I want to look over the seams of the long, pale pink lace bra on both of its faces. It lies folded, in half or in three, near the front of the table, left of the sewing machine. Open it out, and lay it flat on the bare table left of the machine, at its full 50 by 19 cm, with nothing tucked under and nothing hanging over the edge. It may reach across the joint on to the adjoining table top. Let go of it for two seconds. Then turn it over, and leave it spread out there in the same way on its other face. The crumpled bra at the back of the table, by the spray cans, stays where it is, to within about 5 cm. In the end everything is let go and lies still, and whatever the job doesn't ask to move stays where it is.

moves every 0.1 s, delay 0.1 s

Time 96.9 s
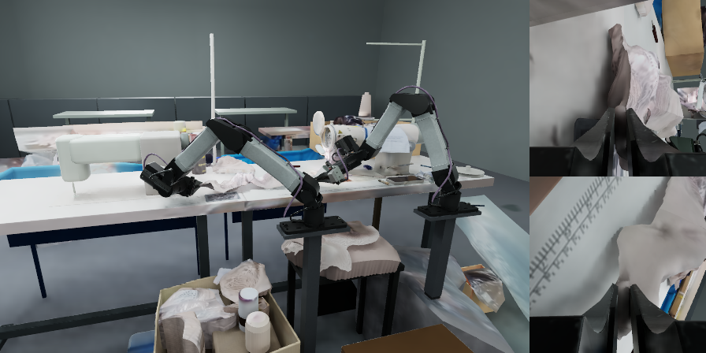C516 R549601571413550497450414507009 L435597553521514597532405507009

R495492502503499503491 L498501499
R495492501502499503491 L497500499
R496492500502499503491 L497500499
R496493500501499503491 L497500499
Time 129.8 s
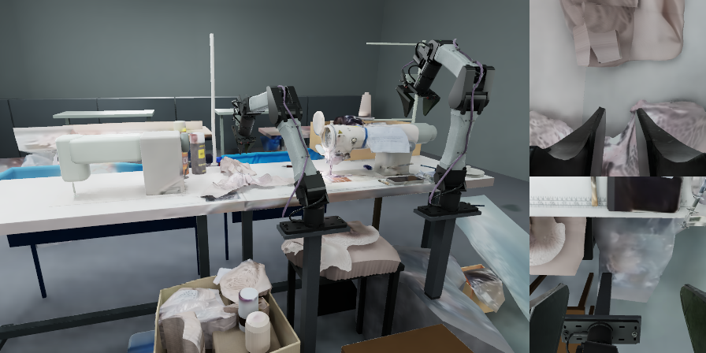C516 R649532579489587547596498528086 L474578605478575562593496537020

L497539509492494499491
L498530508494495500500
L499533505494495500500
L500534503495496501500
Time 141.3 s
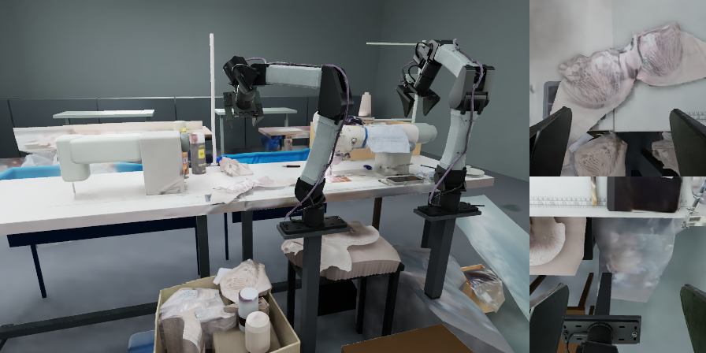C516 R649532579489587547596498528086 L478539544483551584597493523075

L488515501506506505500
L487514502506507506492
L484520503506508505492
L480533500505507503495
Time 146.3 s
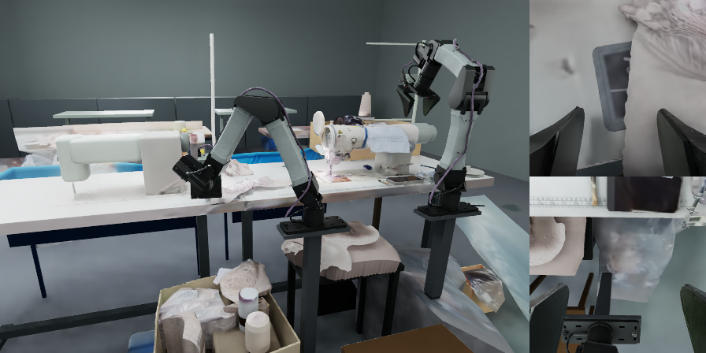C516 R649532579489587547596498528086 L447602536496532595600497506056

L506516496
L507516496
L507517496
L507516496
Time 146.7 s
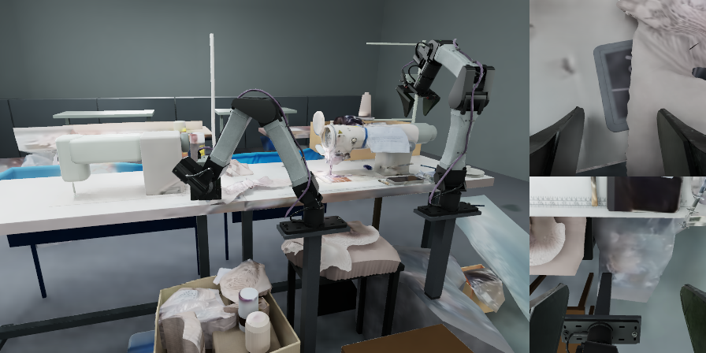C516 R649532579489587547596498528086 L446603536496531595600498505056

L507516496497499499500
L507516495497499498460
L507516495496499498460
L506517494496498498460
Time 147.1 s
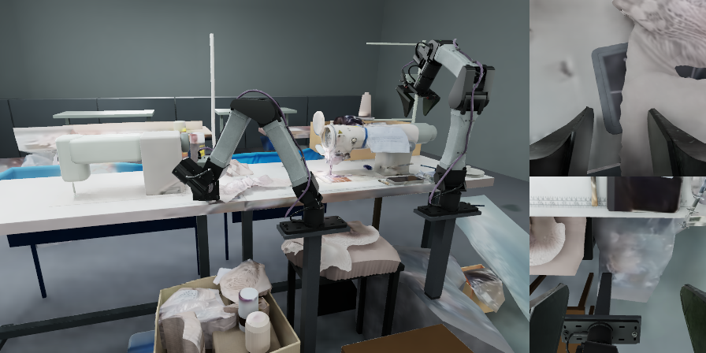C516 R649532579489587547596498528086 L447603536497529596600498503029

L505516494495497498483
L505515494495497498491
L505514495496497497491
L505513495496497497491
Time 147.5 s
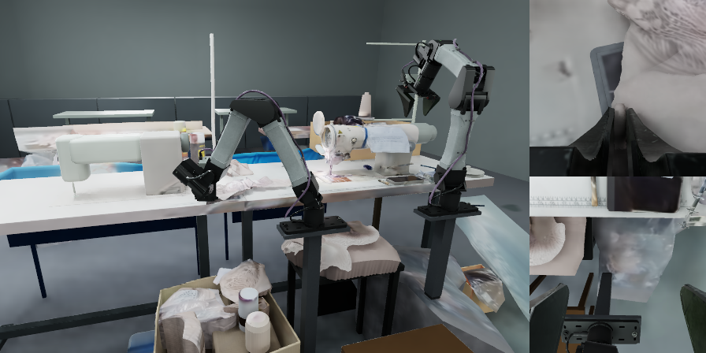C516 R649532579489587547596498528086 L447604536497528596600500503009

L505513495496497496491
L505513495496497496491
L505513495496497496491
L505513495496497495491
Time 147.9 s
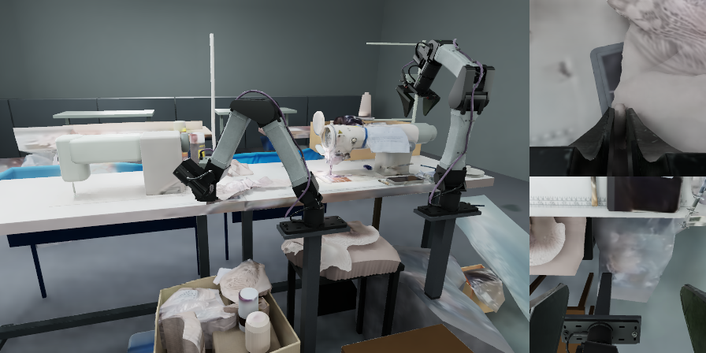C516 R649532579489587547596498528086 L447604536497528596600501503009

L505513495495497495491
L505513495495497495491
L505513495495497495491
L505513495495497495491
L502502498495497495491
L499491501496497495491
L495490512495502495491
L490489522495506496491
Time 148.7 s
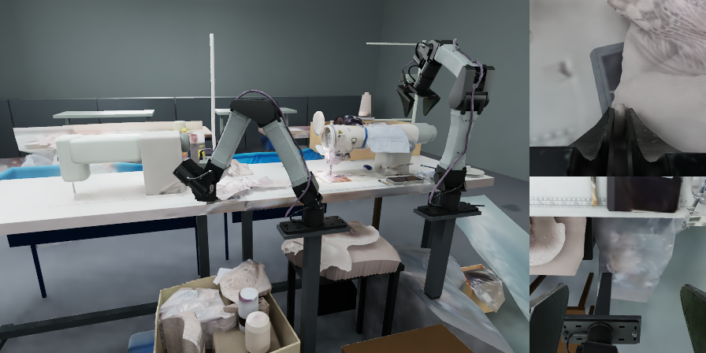C516 R649532579489587547596498528086 L447604536497529596600500503009

L486490531496510498491
L489494536498513498492
L494498536499514497492
L496496536500515497492
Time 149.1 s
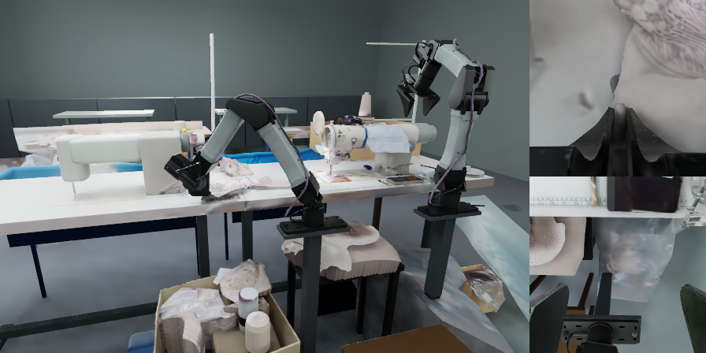C516 R649532579489587547596498528086 L441603544505533594600499495009

L497496535500516497492
L500499534501516497492
L506499523501512496526
L513499512501507495526
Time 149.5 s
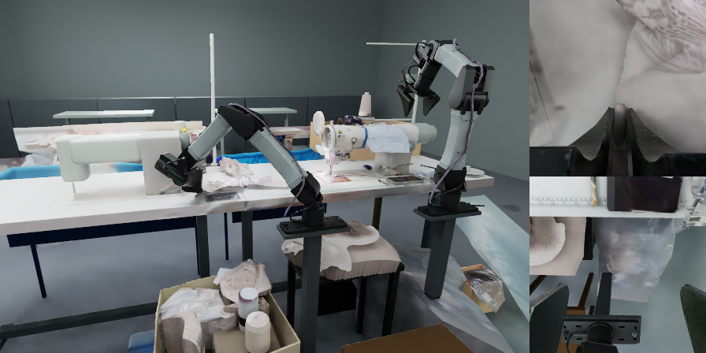C516 R649532579489587547596498528086 L435603555517534593598502481011

L515498506500504494522
L516499505500503492500
L515499505500503493500
L515499505500503493500
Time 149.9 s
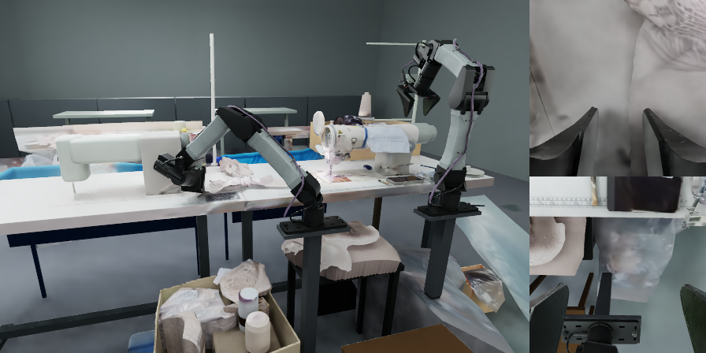C516 R649532579489587547596498528086 L435603556519534592598503479034

L513498505500503494500
L512476501500502495507
L509453497501502497507
L511433493500498499511
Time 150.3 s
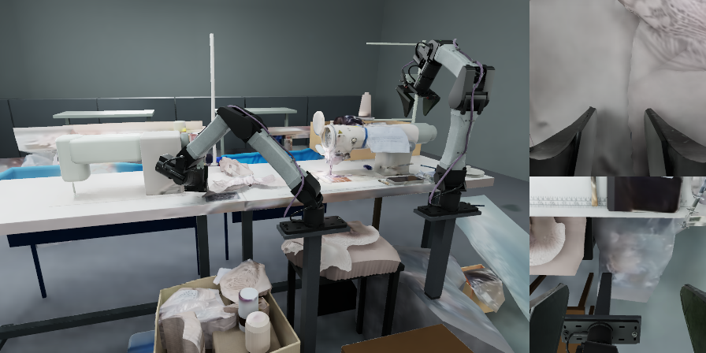C516 R649532579489587547596498528086 L439603556523534591597495477038

L512413490500495503507
L506420493502495507510
L512423492500492506506
L519435490497489502500
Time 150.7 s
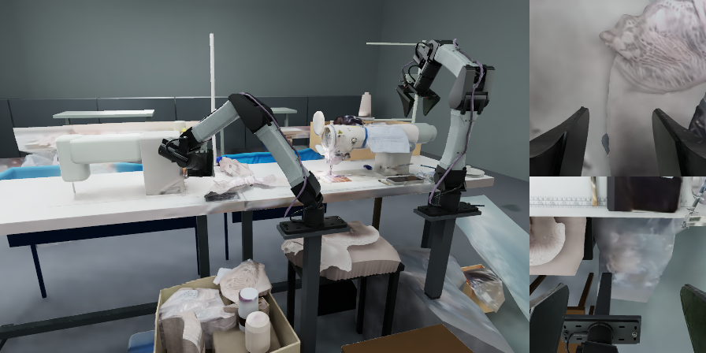C516 R649532579489587547596498528086 L444585554523534591597493478050

L527436488494487500506
L524425490494485503506
L523419489494484504510
L525422487494483503507
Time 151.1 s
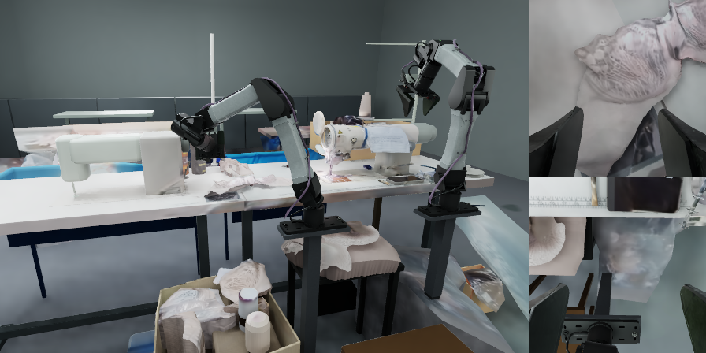C516 R649532579489587547596498528086 L455568552517539591598488487059

L527428485493483500510
L528432484493482499506
L528430485493482500509
L527423485494482502506
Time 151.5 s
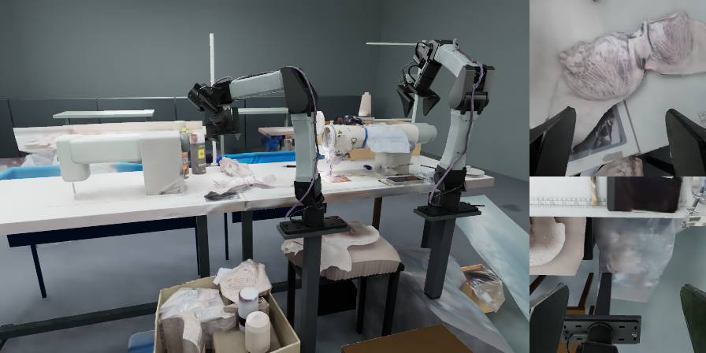C516 R649532579489587547596498528086 L466550550509546588599484499070

L527419484495481503510
L528420482495481503507
L530424480494480502510
L531426479494480501506
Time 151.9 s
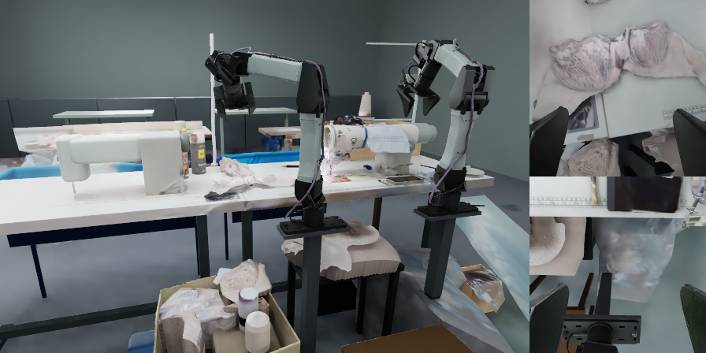C516 R649532579489587547596498528086 L476529548500552585598483511082

L521448481496483501500
L508471484498487501500
L496493488498489500500
L492493492500491503500
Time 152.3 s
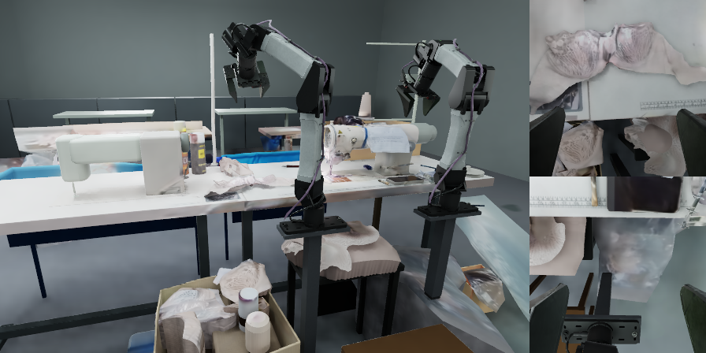C516 R649532579489587547596498528086 L485515545493557582596482520086

L490489495502493505500
L489487497503493507500
L490486498504495507500
L492486499504496507500
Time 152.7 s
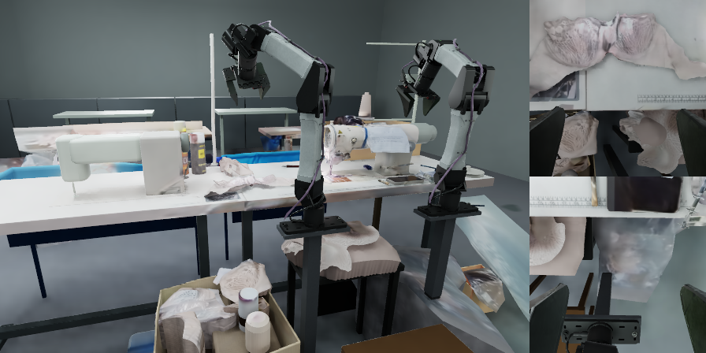C516 R649532579489587547596498528086 L484516543491560580595481525086

L495486500505498507500
L498487500504499506500
L499491500503500504500
L499497500
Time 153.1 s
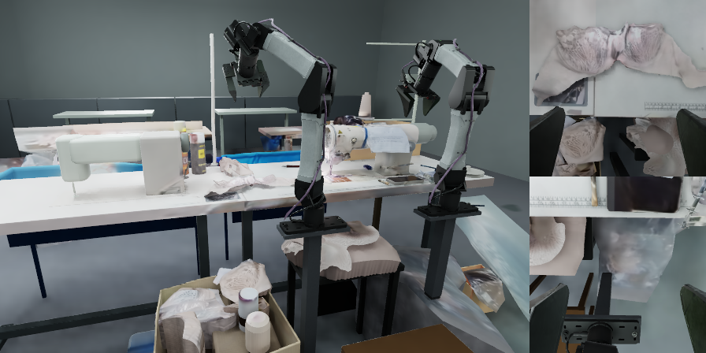C516 R649532579489587547596498528086 L483513543486557581595485527086

L498501501
L499502500
L499503500
L499503500
L499503500
L500503501
L500502501
L500502501
L500502501
L500502501
L500502501
L500502501
L500502501
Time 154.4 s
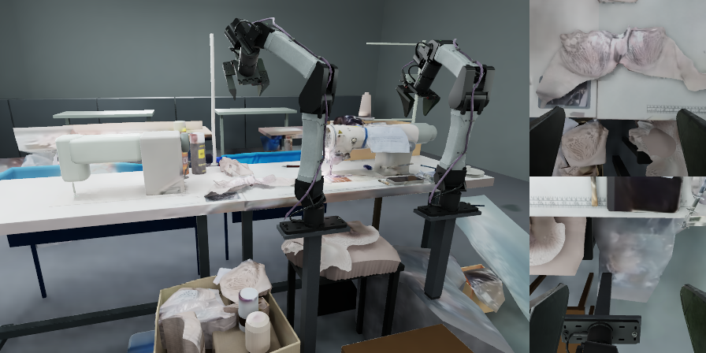C516 R649532579489587547596498528086 L483512543485556582595486527086

hold
hold
hold
hold
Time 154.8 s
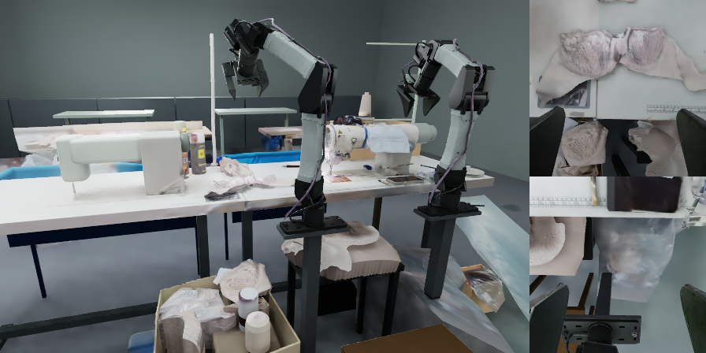C516 R649532579489587547596498528086 L482513544485556582595486527086

hold
hold
hold
hold
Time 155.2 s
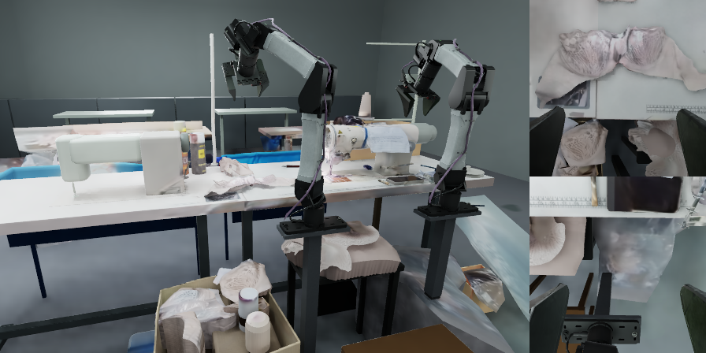C516 R649532579489587547596498528086 L483513544486556582595486527086

hold
hold
hold
hold
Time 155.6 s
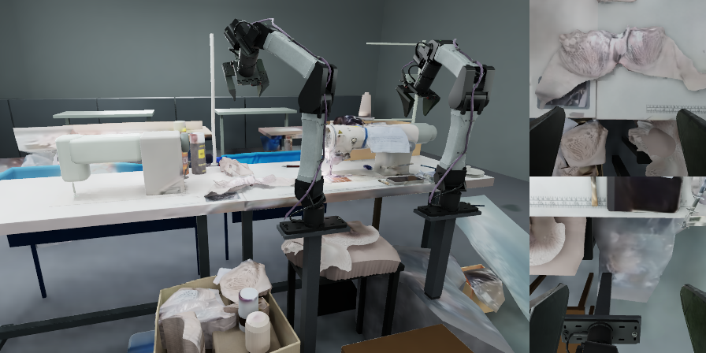C516 R649532579489587547596498528086 L483513544486556582595486526086

hold
hold
hold
hold
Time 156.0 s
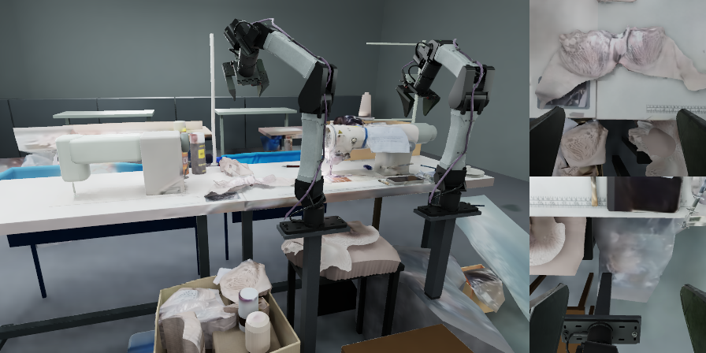C516 R649532579489587547596498528086 L483513544486556582595486526086

done
